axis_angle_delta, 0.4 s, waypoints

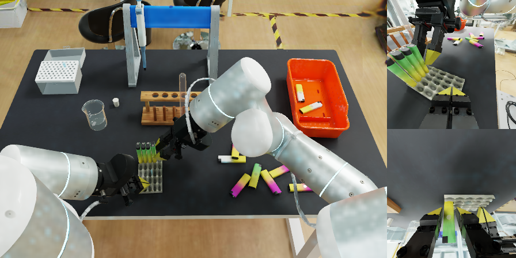R 646 103 41, -3 65 -76, -100 -5 -1, 30. L 550 138 20, 31 -64 -71, -90 -43 -1, 0. Camera 66 24 859, 63 -2 -78, -2 -100 1

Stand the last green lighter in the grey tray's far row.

right position: 0.0 -0.8 1.2; rotation: 0.03 -0.87 0.50 0.1; gripper: 2.9
left rotation: -0.13 0.94 0.32 0.2
